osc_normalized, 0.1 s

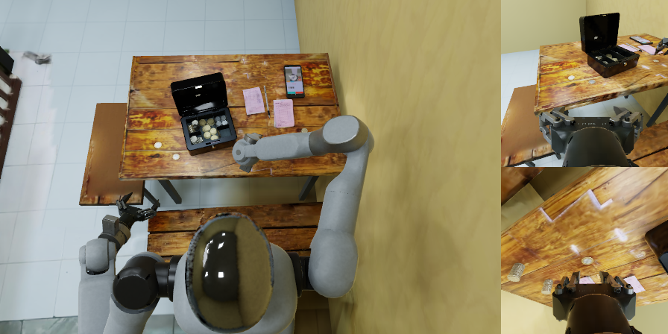R 564 -127 50, 57 -29 -77, 48 88 2, 41. L 309 339 110, 79 -22 -57, -28 -96 -2, 102. Camera -41 -23 1238, 37 -2 -93, -3 -100 1

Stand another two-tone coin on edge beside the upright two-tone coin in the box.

[-0.002, -0.004, -0.020, -0.016, -0.011, 0.011, 0.17, 0.000, 0.000, 0.000, 0.000, 0.000, 0.000, -1.00]
